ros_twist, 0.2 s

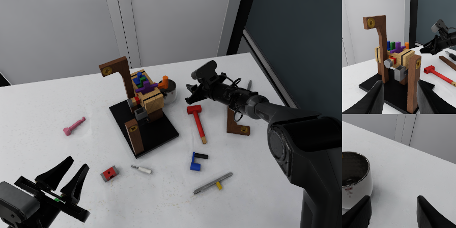R 582 -221 102, 80 35 -48, 46 -88 13, 43. L 277 120 219, 84 -54 -5, -55 -84 0, 35. Camera 81 -54 646, 57 -9 -81, -16 -99 0

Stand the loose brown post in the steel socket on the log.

right_twist: {linear: {x: -0.027, y: -0.041, z: -0.022}, angular: {x: -0.24, y: 0.29, z: -0.61}}
right_gripper: {position: 0.042}
left_twist: {linear: {x: 0.000, y: 0.000, z: 0.000}, angular: {x: 0.00, y: 0.00, z: 0.00}}
left_gripper: {position: 0.034}
